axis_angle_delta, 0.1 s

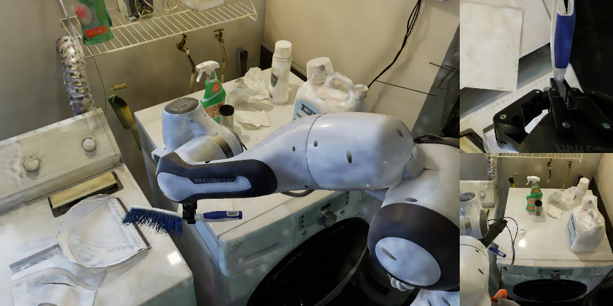R 482 283 159, -3 2 -100, -95 30 3, 11. Camera -90 392 925, 68 -25 -69, -35 -94 0

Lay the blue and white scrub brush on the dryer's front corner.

position: 0.1 3.4 0.2; rotation: -0.07 -0.18 0.98 9.6; gripper: 0.0
